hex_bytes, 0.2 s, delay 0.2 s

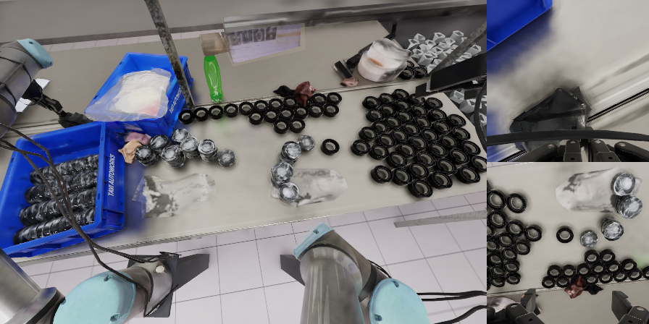R 364 231 250, -2 88 48, -100 -2 1, 87. L -822 587 526, 0 100 0, -96 0 29, 9. Camera 651, -1 90 43, 100 1 0

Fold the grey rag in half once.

8008008008008008000138048027F8800800800FF2
